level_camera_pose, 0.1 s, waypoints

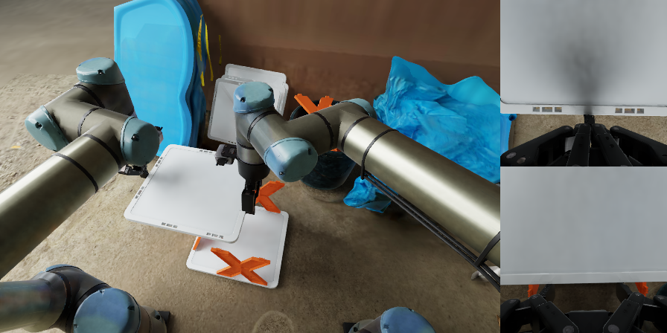R 11 588 417, 1 100 -1, 23 0 97, 88. L -297 574 489, -1 100 1, -23 0 -97, 0. Camera 853, 0 74 67, 100 0 0
R503647354501600499523500597088 L426643372499600501477500403000

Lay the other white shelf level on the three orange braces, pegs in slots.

R507649354501600500523500597088 L432646371500600500477500403000
